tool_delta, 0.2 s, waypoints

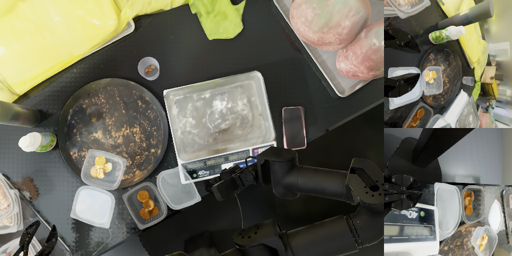R 59 1320 -143, -55 78 -28, -46 0 89, 0. L -457 1180 -248, 22 58 79, 96 0 -27, 43. Camera 1396, 0 100 5, 100 0 0

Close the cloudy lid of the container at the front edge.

R509502514500501499500 L500500500500499501501
